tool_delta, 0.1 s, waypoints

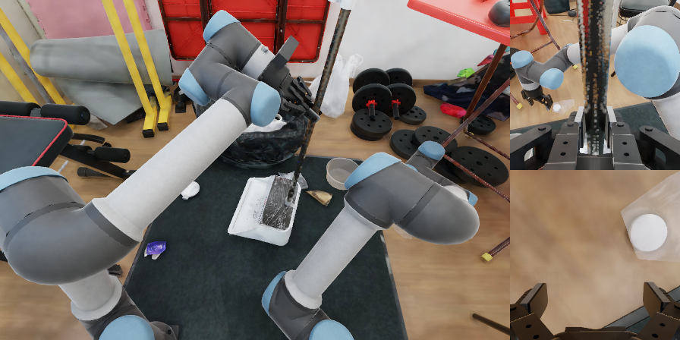R 618 904 603, 0 100 0, -61 0 -79, 85. L 145 379 498, 78 55 -30, -35 -1 -94, 17. Camera 953, 0 77 64, 100 -1 0

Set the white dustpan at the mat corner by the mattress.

R500499500500499499500 L587592419510497495483
